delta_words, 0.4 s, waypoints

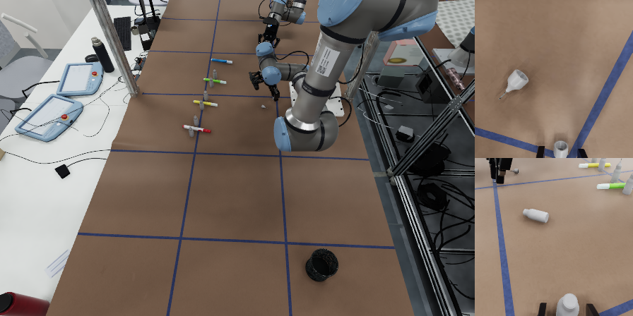R 172 982 1501, -28 71 -65, -92 -1 38, 47. L 200 986 1097, 27 96 8, -28 0 96, 40. Camera 1006, 0 82 57, 100 0 0

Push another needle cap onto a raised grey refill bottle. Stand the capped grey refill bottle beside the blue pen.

R left 1 down 2 near 3 tipaway 0 close 41 L right 2 down 4 tipaway 0 close 40
